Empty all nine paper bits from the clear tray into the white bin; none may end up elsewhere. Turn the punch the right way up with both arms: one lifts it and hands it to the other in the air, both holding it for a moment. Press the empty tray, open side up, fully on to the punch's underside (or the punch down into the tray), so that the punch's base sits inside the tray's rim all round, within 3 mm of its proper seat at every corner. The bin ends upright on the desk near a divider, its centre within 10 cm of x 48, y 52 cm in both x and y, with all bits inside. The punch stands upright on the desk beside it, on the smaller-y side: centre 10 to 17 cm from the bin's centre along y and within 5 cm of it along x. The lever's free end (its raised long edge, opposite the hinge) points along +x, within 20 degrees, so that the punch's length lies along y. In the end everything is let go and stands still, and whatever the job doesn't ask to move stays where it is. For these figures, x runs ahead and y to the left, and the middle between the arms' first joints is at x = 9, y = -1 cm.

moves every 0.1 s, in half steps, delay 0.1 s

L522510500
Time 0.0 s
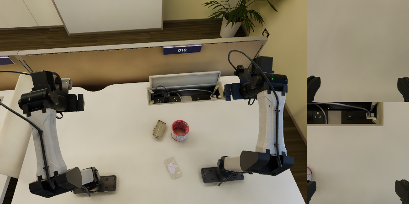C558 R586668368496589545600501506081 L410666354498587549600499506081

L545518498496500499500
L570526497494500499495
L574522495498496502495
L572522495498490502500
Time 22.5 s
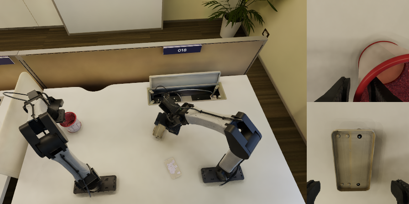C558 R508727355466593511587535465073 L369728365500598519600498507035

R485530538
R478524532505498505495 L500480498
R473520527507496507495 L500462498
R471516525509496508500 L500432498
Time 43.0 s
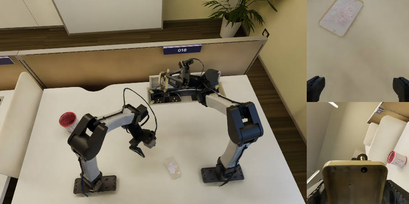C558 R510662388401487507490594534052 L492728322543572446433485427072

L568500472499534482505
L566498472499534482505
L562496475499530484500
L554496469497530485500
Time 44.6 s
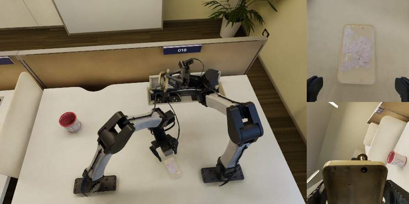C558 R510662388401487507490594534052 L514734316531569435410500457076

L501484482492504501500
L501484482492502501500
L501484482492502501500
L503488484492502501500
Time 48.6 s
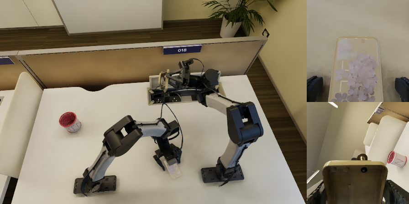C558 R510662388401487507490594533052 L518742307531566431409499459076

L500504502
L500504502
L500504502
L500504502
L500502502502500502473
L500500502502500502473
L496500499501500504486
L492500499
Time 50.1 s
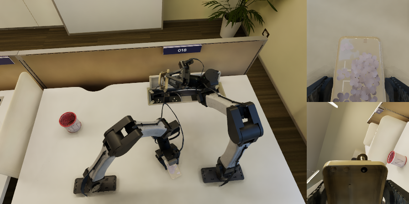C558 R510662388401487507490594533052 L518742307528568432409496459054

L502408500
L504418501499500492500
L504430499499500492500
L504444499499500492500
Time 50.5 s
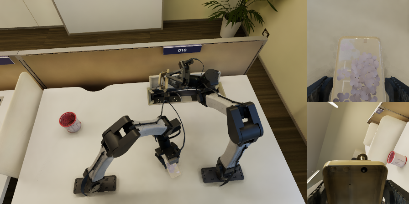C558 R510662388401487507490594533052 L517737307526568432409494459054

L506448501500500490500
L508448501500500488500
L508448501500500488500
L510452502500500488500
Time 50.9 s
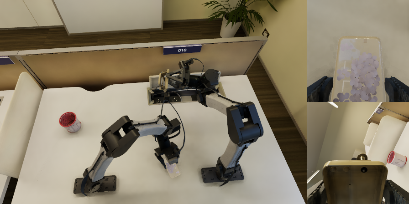C558 R510662388401487507490594533052 L517735307526568432409494459054

L510464502500500490500
L504482499497500493500
L500496498
hold
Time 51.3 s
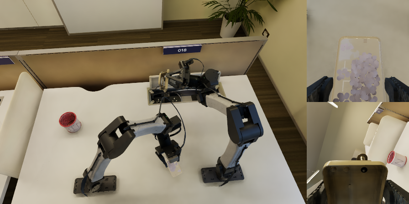C558 R510662388401487507490594533052 L518730307529568432409498459054

hold
L500504498
L500506500
L500506500
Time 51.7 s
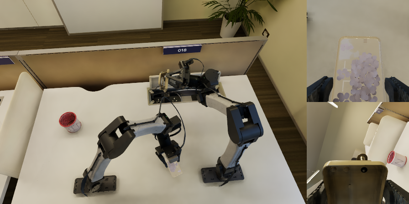C558 R510662388401487507490594533052 L518729307529567432409499459054

L500506500
L500506500
L500506500
L500506500
L500506500
L500506500
L500506500
L500506500
L498506500
L498504500
L498504500
L498504500
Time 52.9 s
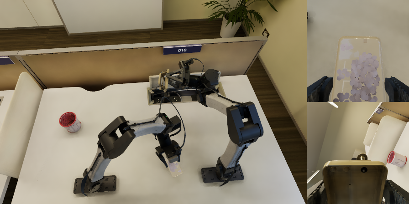C558 R510662388401487507490594533052 L519729307530567432409499459054

L489502504500492502500
L482500507500484502500
L470492517500468502500
L468472531505454497500
L472454542508444489500
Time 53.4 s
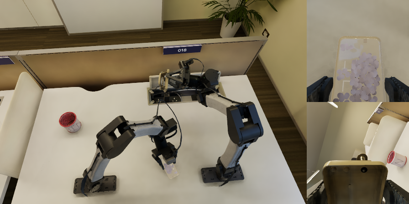C558 R510662388401487507490594533052 L511734306533567433414491450054

L477450545510442488500
L481458545508440489500
L479464547508440491500
L477466549508440491500
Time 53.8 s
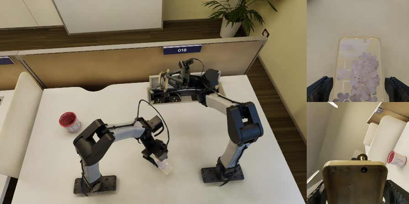C558 R510662388401487507490594533052 L504730310551568447432493427054

L476466551510440492500
L474466554511440494500
L471470556511440496500
L469470557511438496500
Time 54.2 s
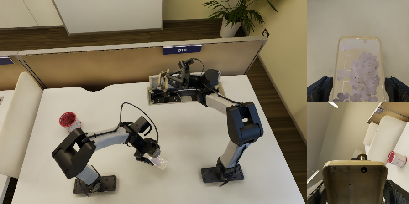C558 R510662388401487507490594533052 L497727313564567463456493411054

L467472557513438496500
L465472557513436498500
L464470561513436498500
L462472562513436498500
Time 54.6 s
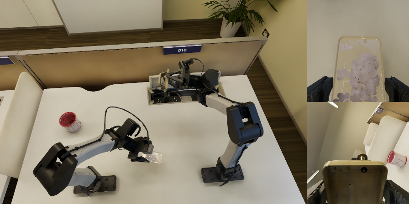C558 R510662388401487507490594533052 L489725317571568483483493402054

L458472561513434498500
L456474561511434498500
L454472561513434498500
L452472562513434498500
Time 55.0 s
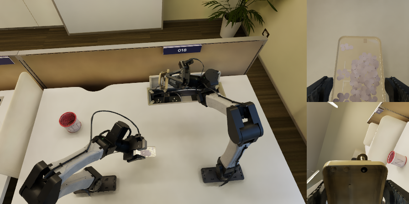C558 R510662388401487507490594533052 L483724321572569502508494401054

L450472562513434498500
L446474561510432500500
L445478557508432501500
L441480554508432501500
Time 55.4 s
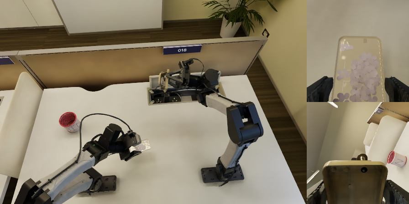C558 R510662388401487507490594533052 L476721326569569523536496407054

L437480555508430501500
L435478555510430502500
L433478555510430502500
L431478554510428500500
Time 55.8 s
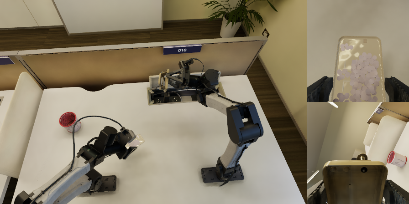C558 R510662388401487507490594533052 L467720331556571543564496423054

L431478554510428500500
L429476554512428500500
L429472552512428500500
L429468552514428501500
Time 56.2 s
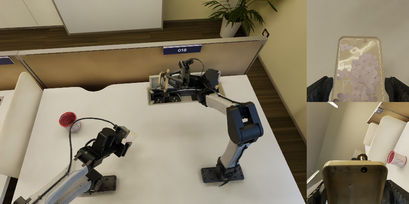C558 R510662388401487507490594533052 L459721336539573556584497445054

L429462552516428499500
L429458554518428499500
L431450554521430498500
L433446557523430498500
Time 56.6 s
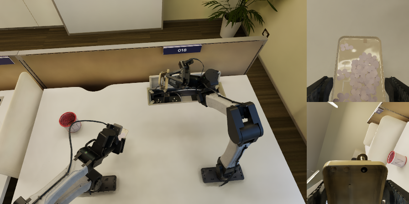C558 R510662388401487507490594533052 L450722339519574564596499472054

L433446557523428498500
L429446556522426500500
L427446556524426500500
L425444553524428500500
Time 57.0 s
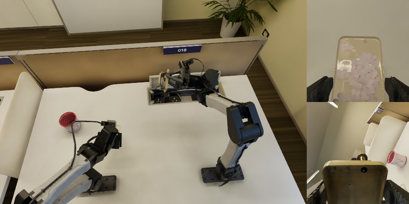C558 R510662388401487507490594533052 L443721343501575566600501497054

L425446551524428500500
L426446549524428500500
L426446547526428503500
L427448545526430505500
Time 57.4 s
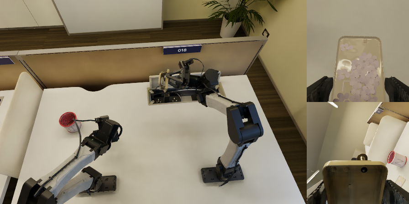C558 R510662388401487507490594533052 L434721348480575563596503527054

L425450543525430507500
L425452541523430506500
L426452539523430506500
L424452537523432508500
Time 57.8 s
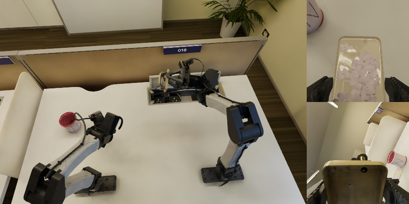C558 R510662388401487507490594533052 L424720353458575552581504558054

L424454535523432510500
L425456533520434512500
L425456531518434513500
L426458527517434515500
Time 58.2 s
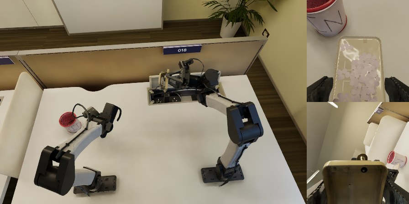C558 R510662388401487507490594533052 L416719357444574537559504580054

L424458525517436515500
L425460523515436517500
L428460517513440517500
L443460512511454518500
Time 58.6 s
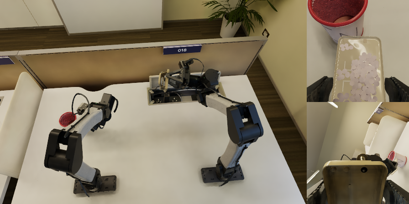C558 R510662388401487507490594533052 L408719362436573522536503593054

L448462507509462518500
L453462503507466520500
L452462507507468520500
L456464506507472520500
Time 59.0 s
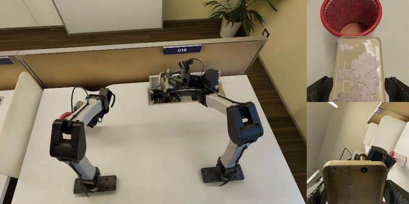C558 R510662388401487507490594533052 L403718364432573508515502599054

L460464505507478520500
L460464505505480519500
L460464507505480519500
L458466506505480519500
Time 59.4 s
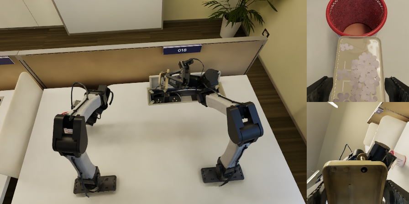C558 R510662388401487507490594533052 L401718365432573502504502600054

L465466504503486519500
L471466501503492519500
L476466500503496519500
L475466502503498519500
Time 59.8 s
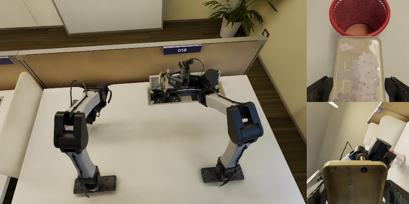C558 R510662388401487507490594533052 L399718365431573498499502600054

L477466502503498519500
L477466504503498519500
L477470502503498517500
L481478503501500514500
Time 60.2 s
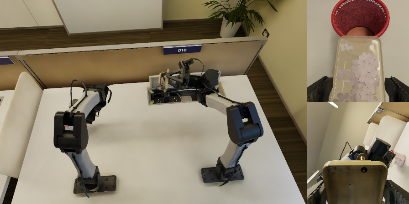C558 R510662388401487507490594533052 L398716365429571498498501600054

L486486499500500510500
L494490501501500506500
L498494502
hold
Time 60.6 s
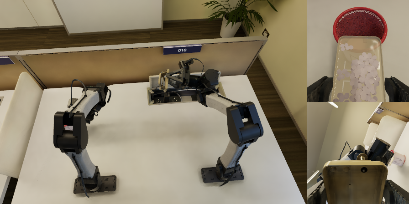C558 R510662388401487507490594533052 L396714365425567498498501600054

hold
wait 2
L498498502500498490500
L493494505501494482500
L491490506502490468500
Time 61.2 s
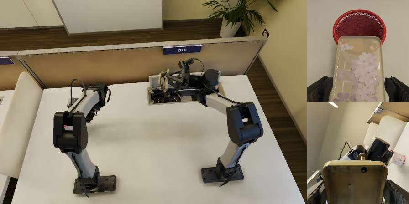C558 R510662388401487507490594533052 L395713365426567498497500600054

L495490505502488458500
L498492502499486449500
L502494502500486445500
L500500502499486441500
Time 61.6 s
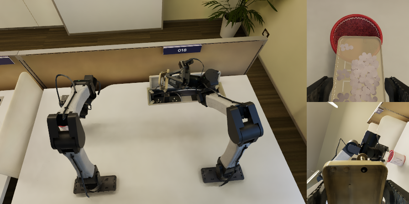C558 R510662388401487507490594533052 L390707368440580495485495599054

L502506502499488439500
L506510501501488437500
L511510504505488438500
L515510505507488438500
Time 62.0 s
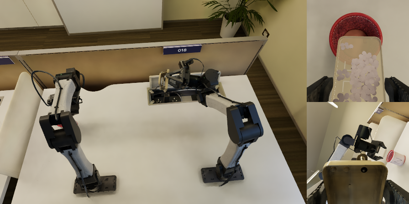C558 R510662388401487507490594533052 L386705369462592493472496596054

L515508509511488439500
L513510508514488437500
L512510510518488438500
L512514510519488440500
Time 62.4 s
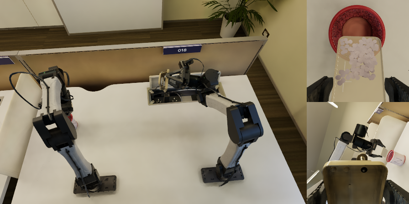C558 R510662388401487507490594533052 L383705369487599496461498592054

L512514512523488441500
L510514514525490442500
L507512516529490444500
L507512518530488447500
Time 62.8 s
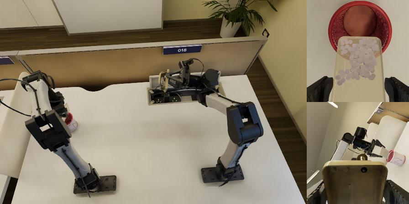C558 R510662388401487507490594533052 L380707368510599505451500587054

L507512518532488447500
L509516516533488451500
L510520514533488453500
L510518514533490455500
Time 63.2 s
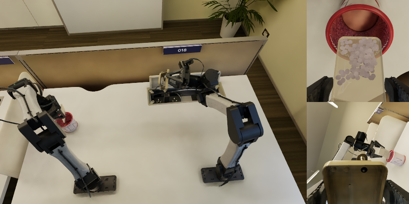C558 R510662388401487507490594533052 L377708366528594518442502582054

L507510520537490456500
L505508519538490460500
L507512516536492462500
L507510516535492464500
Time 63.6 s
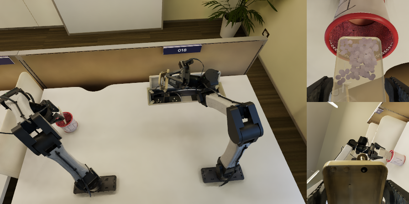C558 R510662388401487507490594533052 L375710365541586531436502577054

L507506518537492464500
L505504515537490464500
L504502513539490465500
L504500513539490467500
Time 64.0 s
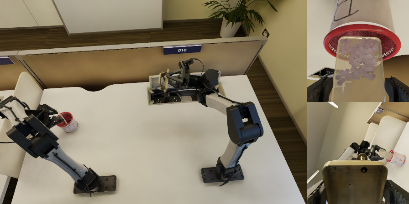C558 R510662388401487507490594533052 L374711364549575543432503573054

L504500513539490467500
L504498513540488469500
L504498511540488469500
L506494513535490476500
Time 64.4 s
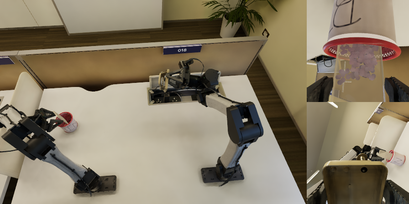C558 R510662388401487507490594533052 L372712362555563555428503569054

L504494513535490476500
L504494511535490476500
L504494511530492479500
L502496509530490479500
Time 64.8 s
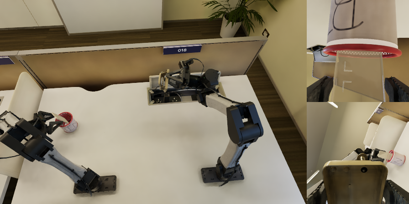C558 R510662388401487507490594533052 L372713361556554563425502566054

L502492509530490479500
L502494509526490480500
L501494508521492484500
L499496508517492485500
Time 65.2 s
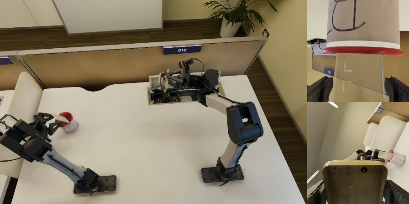C558 R510662388401487507490594533052 L372712362558547566425500566054

L497498506515492486500
L497500506513492486500
L497500506513492486500
L497500506510492488500
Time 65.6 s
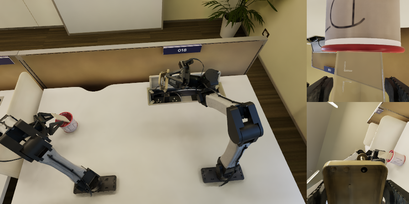C558 R510662388401487507490594533052 L373712362558544568424500565054

L495500505510494492500
L491500502507496495500
L500500500500500500500
L500500500
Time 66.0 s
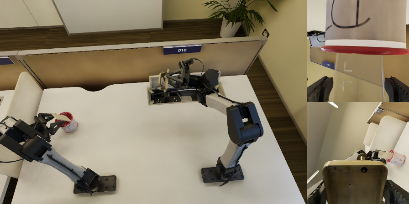C558 R510662388401487507490594533052 L373712362559540570423501564054

L502500500
hold
L504498501
L504498501
L504498501
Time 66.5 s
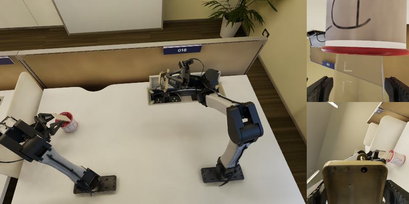C558 R510662388401487507490594533052 L374712362559540570423501564054

L504496501
L504494501
L504494503
L504494503
